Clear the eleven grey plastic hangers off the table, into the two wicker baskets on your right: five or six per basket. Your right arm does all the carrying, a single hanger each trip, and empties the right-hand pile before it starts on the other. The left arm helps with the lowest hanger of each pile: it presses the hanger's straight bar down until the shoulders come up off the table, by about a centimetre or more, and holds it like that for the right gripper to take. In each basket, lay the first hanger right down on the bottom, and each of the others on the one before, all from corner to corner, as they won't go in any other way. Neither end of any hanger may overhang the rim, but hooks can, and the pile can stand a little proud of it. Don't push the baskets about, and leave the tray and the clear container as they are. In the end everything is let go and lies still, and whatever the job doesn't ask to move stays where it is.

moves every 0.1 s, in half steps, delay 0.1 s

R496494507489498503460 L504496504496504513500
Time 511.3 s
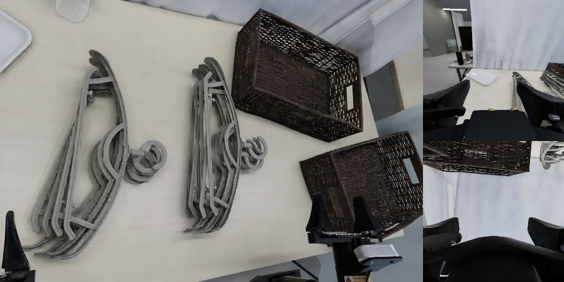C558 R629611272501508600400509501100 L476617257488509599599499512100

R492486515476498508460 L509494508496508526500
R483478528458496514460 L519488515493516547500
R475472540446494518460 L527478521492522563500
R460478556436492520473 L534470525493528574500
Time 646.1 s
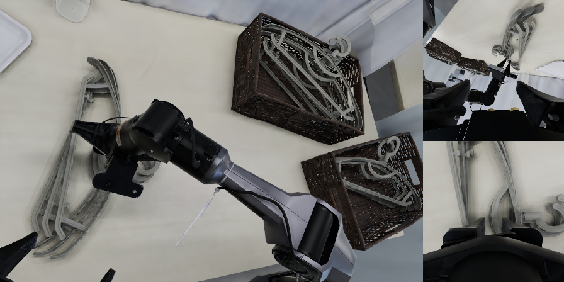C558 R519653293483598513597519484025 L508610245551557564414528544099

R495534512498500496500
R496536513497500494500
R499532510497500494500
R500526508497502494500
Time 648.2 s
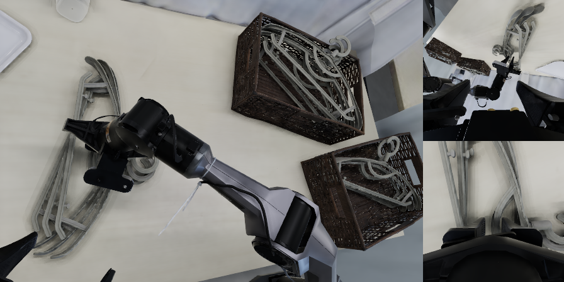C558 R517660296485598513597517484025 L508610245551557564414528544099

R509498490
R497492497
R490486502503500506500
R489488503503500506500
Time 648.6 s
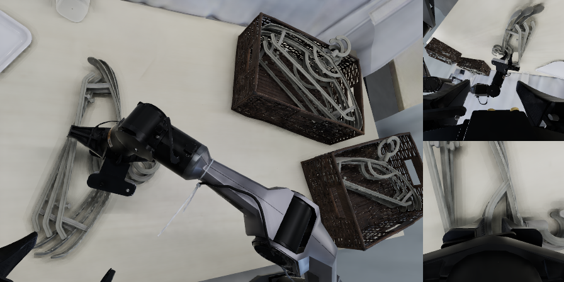C558 R520663294489599510598512484025 L508610245551557564414528544099

R490486502503500506500
R490484502503500506500
R490484502503500506500
R492484503503500506500
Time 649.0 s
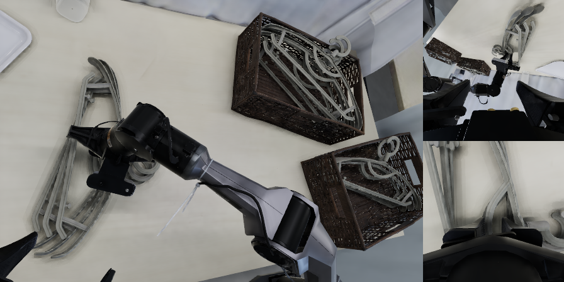C558 R520664294489599510598513484025 L508610245551557564414528544099

R492482503503500506500
R490482502503500506500
R493484502503500506500
R494484500
R494484500
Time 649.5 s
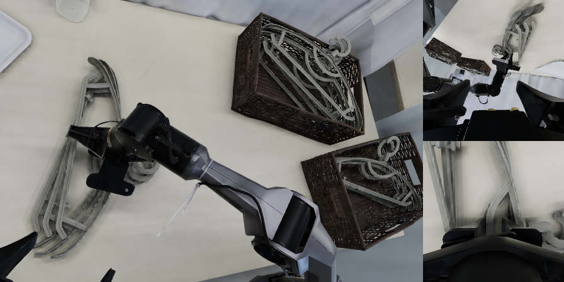C558 R519664294488599511598514484025 L508610245551557564414528544099

R494486500
R497490500
R497494500
R497496500
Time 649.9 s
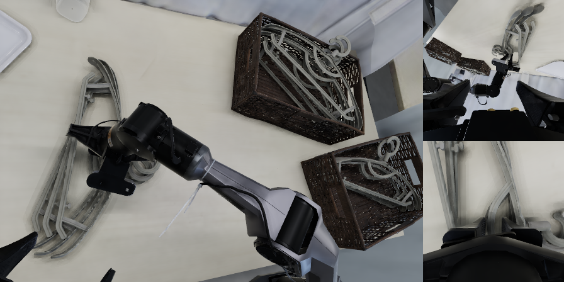C558 R519662294487598511598515484025 L508610245551557564414528544099

hold
hold
R499500499500500500475
R499500499500500500475
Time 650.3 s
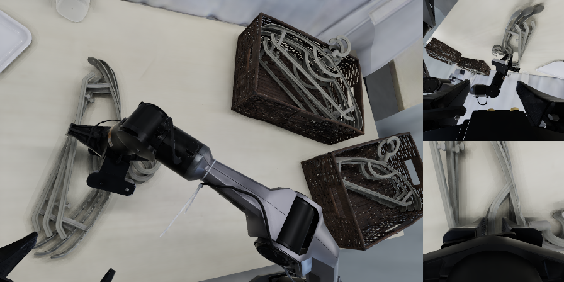C558 R519662294487598512598515484020 L508610245551557564414528544099

R499500499500500500486
R500502500500500500487
R500502500500500500487
hold
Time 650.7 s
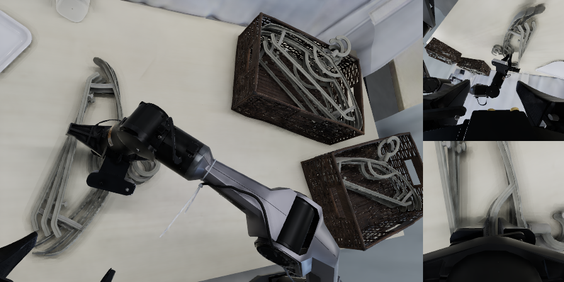C558 R519662295487598512598515484014 L508610245551557564414528544099

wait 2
R500488500
R500476500
R501460499501500501490
R501448499503500506490
R501428499506500508490
R503414500508500512490
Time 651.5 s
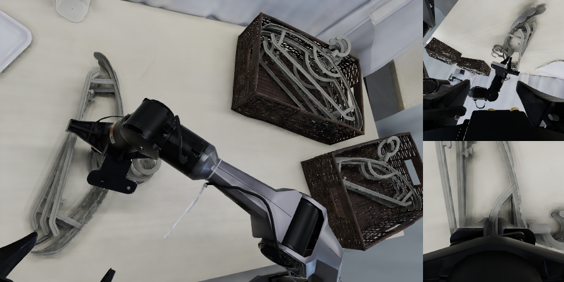C558 R518656295484598513597518484014 L508610245551557564414528544099

R506440497505500507490
R506468497
R507494495
R507502495
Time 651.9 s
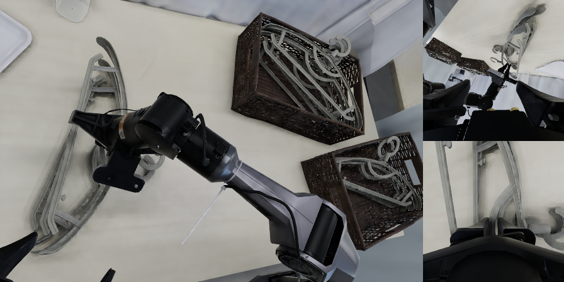C558 R517647296479596517596524485014 L508610245551557564414528544099

R506500497
R506502497
R506500497
hold
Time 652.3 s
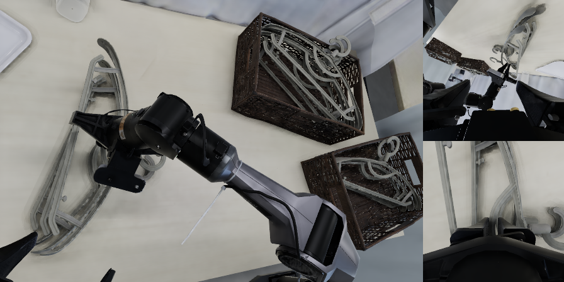C558 R518647295480597516596523484014 L508610245551557564414528544099

hold
hold
R517490520500512503490
R530480541499526507490
R556464572498548511490
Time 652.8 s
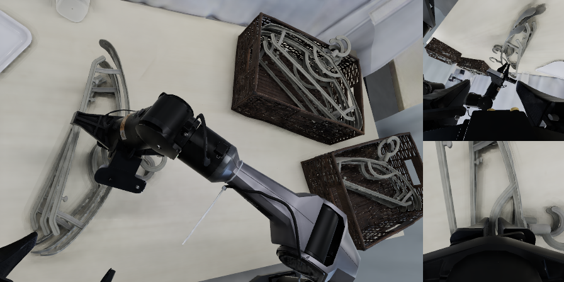C558 R519646296480597516596523482014 L508610245551557564414528544099

R579454598497564516490
R598446610495576520490
R606442609495580520490
R610442602496580523490
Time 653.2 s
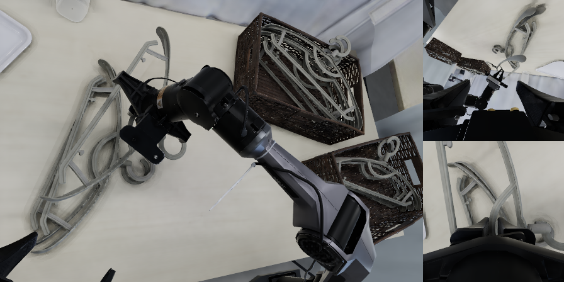C558 R532639311480596522582528450014 L508610245551557564414528544099

R614442595496580523490
R619444586494580524490
R620444579494580527490
R622448567493580529490
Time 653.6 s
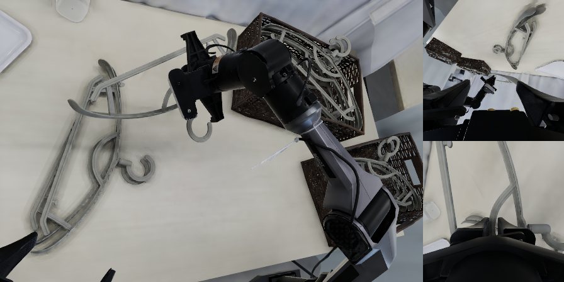C558 R552630327481594530548535419014 L508610245551557564414528544099

R624448560494578530490
R623450552494578530490
R623450546496578531490
R621450536496578534490
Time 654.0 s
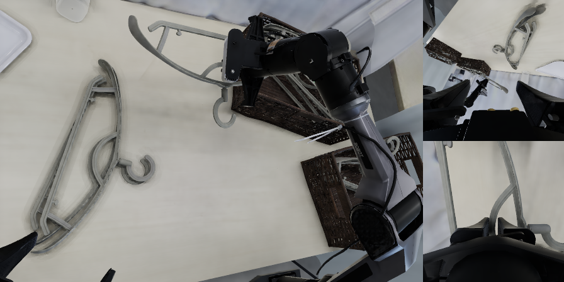C558 R573621337483592536503537407014 L508610245551557564414528544099

R621452530495576536490
R619454526495576539490
R616456521496574540490
R611460514498574541490
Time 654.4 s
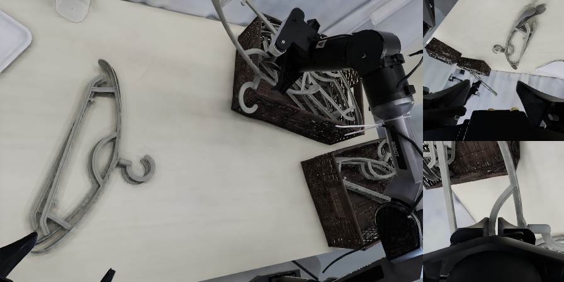C558 R594614342484590541457531415014 L508610245551557564414528544099

R608460511498572544490
R601464510498572547490
R597466512500570548490
R597472509501570550490
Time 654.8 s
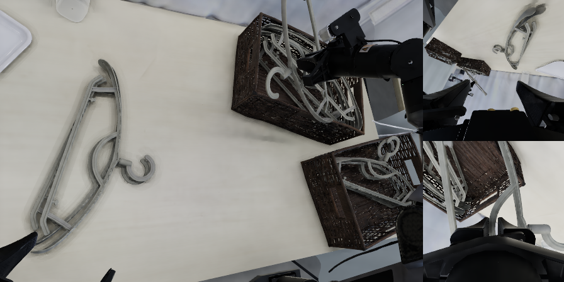C558 R613608343482588544421514440014 L508610245551557564414528544099

R595474508501568550490
R604478504503570548490
R611482503504570547490
R622484496505572545490
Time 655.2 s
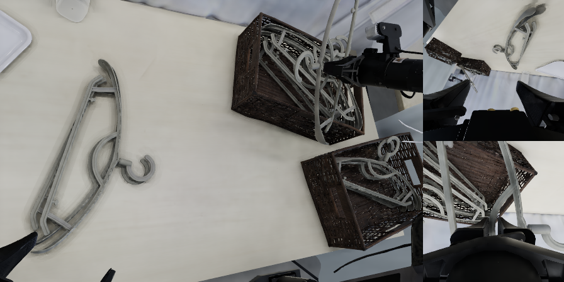C558 R630606342480584550403491476014 L508610245551557564414528544099

R631486492505574545490
R636488483507574544490
R639490477508574542490
R639490469509574541490
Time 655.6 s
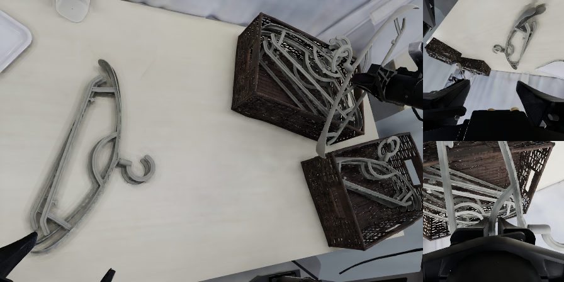C558 R651605339483580557407468517014 L508610245551557564414528544099

R638490463512574540490
R639492453513574539490
R639492447515574537490
R637494438516574536490
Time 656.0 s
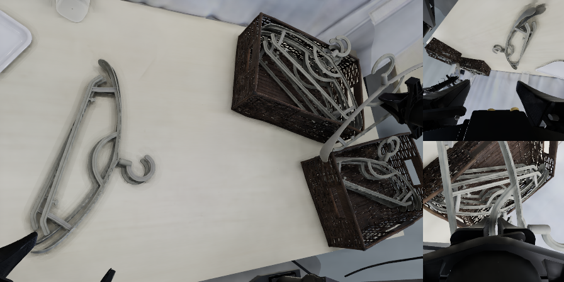C558 R674606331492576565431449551014 L508610245551557564414528544099

R636494429516574536490
R634498416517576534490
R635504407517576532490
R624512401515570525490
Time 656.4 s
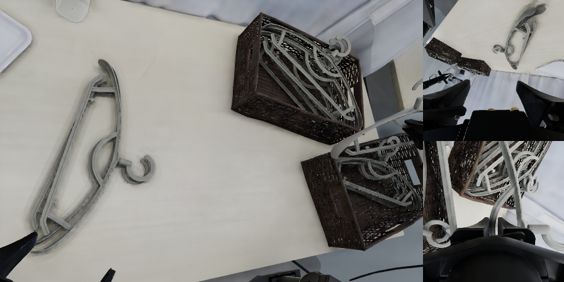C558 R695607317505572569469435570013 L508610245551557564414528544099

R615516399512566519490
R588516417508550512490
R567514434506538508490
R539504465504522504490
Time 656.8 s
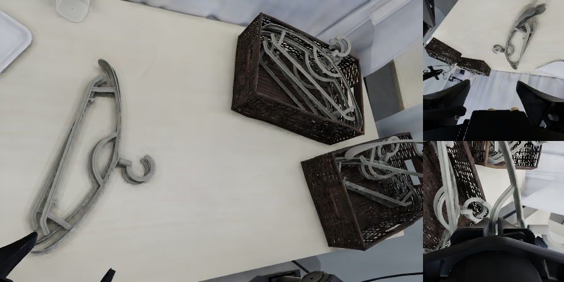C558 R711611301520571567501431572013 L508610245551557564414528544099

R522498485504512498490
R514492496503506497490
R511492499
R511492499
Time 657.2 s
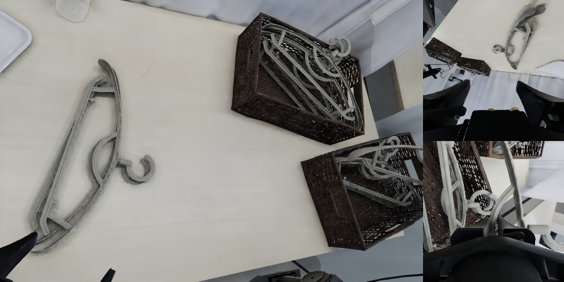C558 R714612298522571566507431572013 L508610245551557564414528544099

R511492499
R510492501
R508494500
R506494500
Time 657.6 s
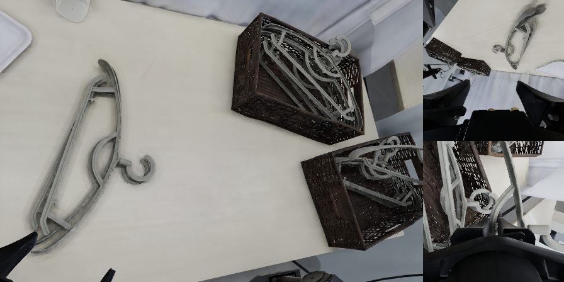C558 R715612298524571566507431572013 L508610245551557564414528544099

R503496500
hold
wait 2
R500510500501498499490
R500522500
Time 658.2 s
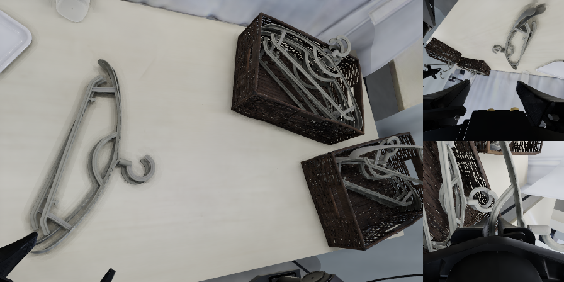C558 R715611298525570567507430571013 L508610245551557564414528544099

R493544502497498500490
R486564504494498503490
R482578508489500506490
R481584512485500511490
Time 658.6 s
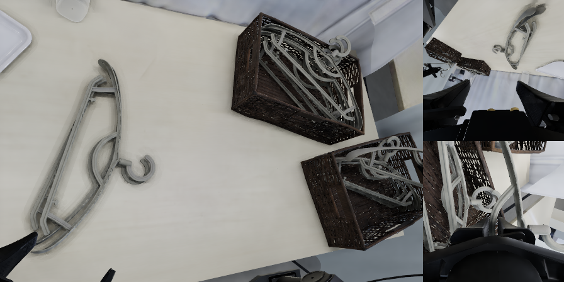C558 R715616298526570566506430571013 L508610245551557564414528544099

R489584515481502518490
R499582510476502524490
R506574505475504528490
R506566505473502533490
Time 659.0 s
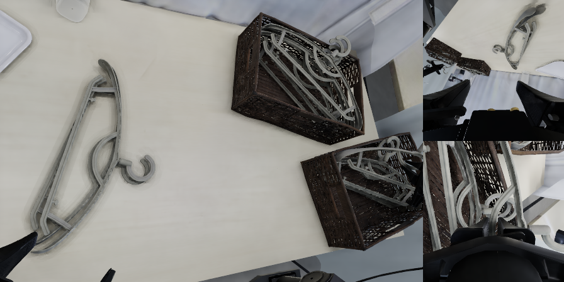C558 R716627299522577560513437577013 L508610245551557564414528544099

R504562501472502534490
R506562500471502533490
R500566497473502527490
R494568497475500518490
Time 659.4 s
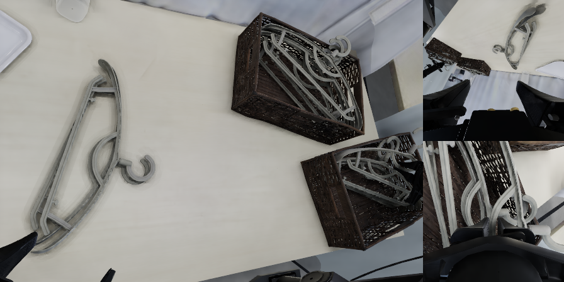C558 R719634300511587549523450583013 L508610245551557564414528544099

R491570498482502511490
R491570498489504506490
R490554496493504505490
R491542495495504506490
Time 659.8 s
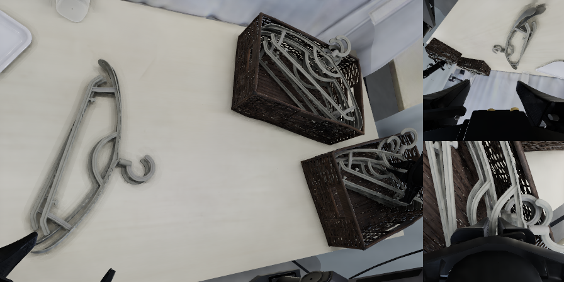C558 R719640301509590543522456587013 L508610245551557564414528544099

R491538495493504507518
R491538495493504507518
R491538495493504507513
R488530495493500507500
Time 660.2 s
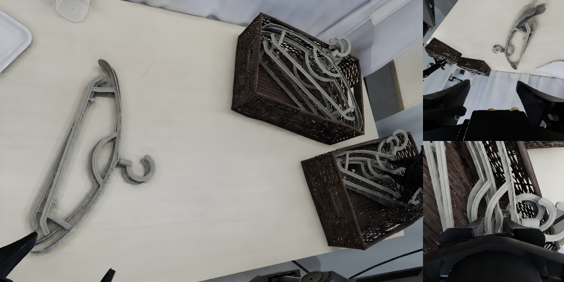C558 R719642301509590543525456587029 L508610245551557564414528544099

R490520496496498504500
R494510497
R494504497
hold
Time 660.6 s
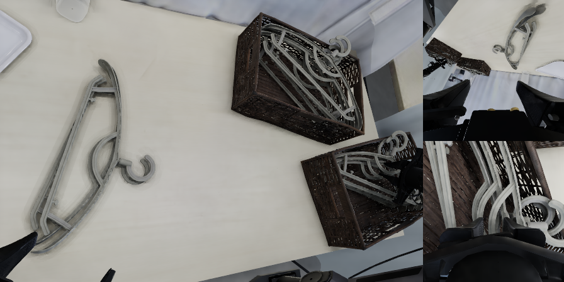C558 R718645300507591541526458587029 L508610245551557564414528544099

hold
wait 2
R498472490
R495444482
R495392479
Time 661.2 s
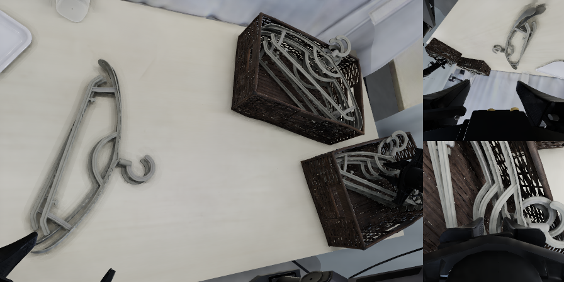C558 R718644300506591541526459588029 L508610245551557564414528544099

R500350479501502496500
R495346520503484479500
R483364560505466464500
R455408594502444459500
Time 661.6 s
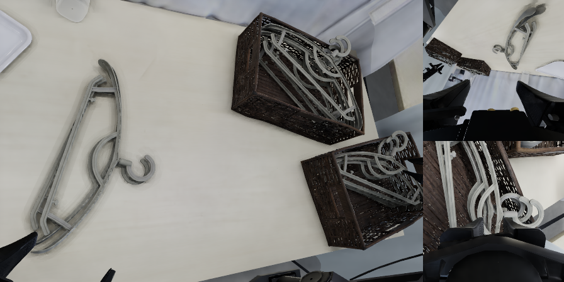C558 R717623300509590542518457589029 L508610245551557564414528544099

R428442610499430462500
R408470605495424466500
R399484600494422468500
R393498592493420469500
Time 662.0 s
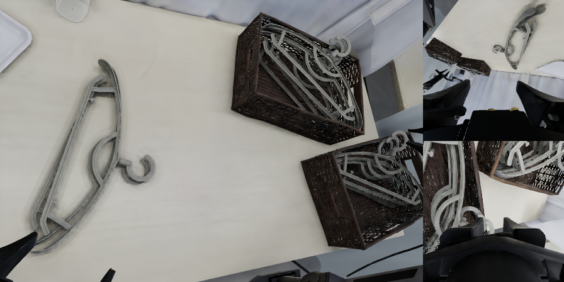C558 R705614318511588546474458587029 L508610245551557564414528544099

R389504588493420469500
R382508580493420469500
R378510576494422471500
R373512569494422471500
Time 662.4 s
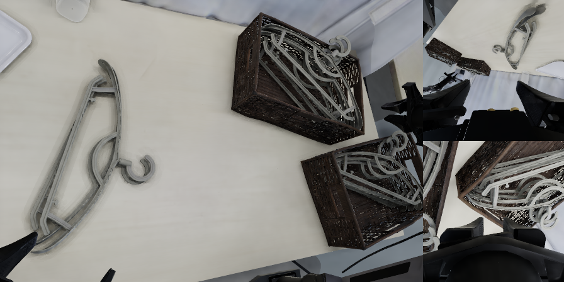C558 R685616332503589545431469566029 L508610245551557564414528544099

R372512565496420472500
R368512556499420472500
R364514550499420472500
R361514541500420473500
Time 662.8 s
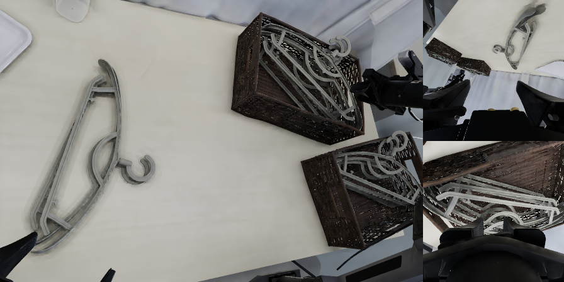C558 R662619342496590543405483527029 L508610245551557564414528544099

R359516537501420472500
R358516529503420473500
R357514522504420474500
R356514516506420476500
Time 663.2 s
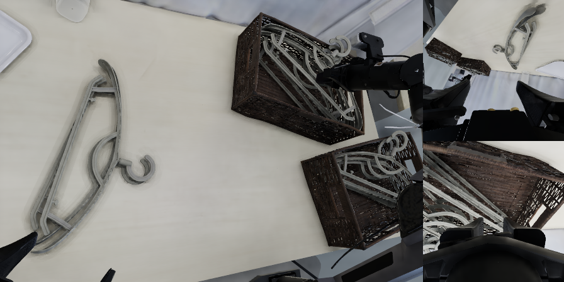C558 R638623347489592538402496481029 L508610245551557564414528544099

R356514510507420474500
R354514501509420475500
R354514495509420475500
R355514488510420477500
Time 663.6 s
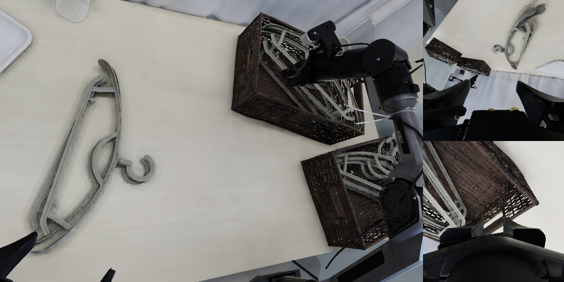C558 R612627347484593533422509438029 L508610245551557564414528544099

R356516481510420480500
R358516472510420480500
R360516468512420481500
R361516461513420482500
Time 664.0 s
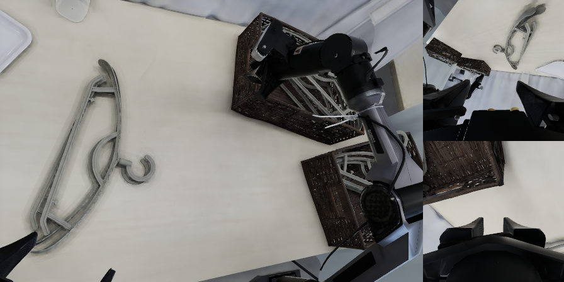C558 R588631342481594527461518410029 L508610245551557564414528544099

R362516453513420482500
R364518445515420484500
R367518439515420484500
R370520432515420484500
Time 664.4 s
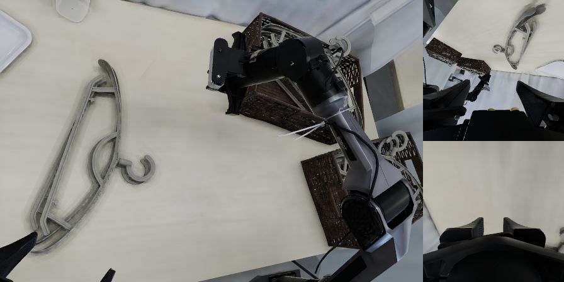C558 R565635332478595523508525404029 L508610245551557564414528544099

R373524426515420484500
R375524420513418485500
R379524416515418486500
R383532408515418486500
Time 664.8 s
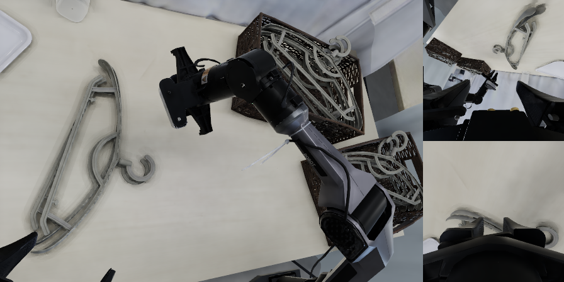C558 R544640318478596517554527420029 L508610245551557564414528544099

R386538403513420485500
R393552409511424485500
R401564413509430487500
R433566443502452489500
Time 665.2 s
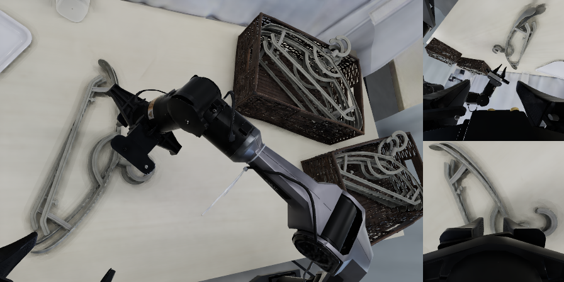C558 R525648301479597513586525455029 L508610245551557564414528544099

R460564472500474492500
R481538497498490496500
R495514506
R496498507
